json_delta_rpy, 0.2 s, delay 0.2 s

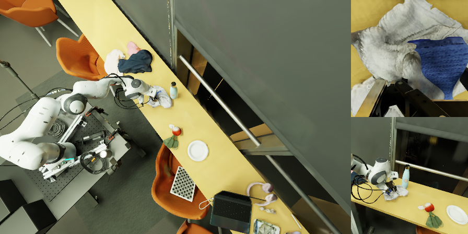R 773 -58 37, 27 -12 -96, 42 91 1, 75. Camera 551 -551 1352, 16 17 -97, 72 -70 -1

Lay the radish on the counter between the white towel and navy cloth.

{"arm": {"position": {"x": 0.2, "y": 0.0, "z": 0.6}, "grip": 0.90}}
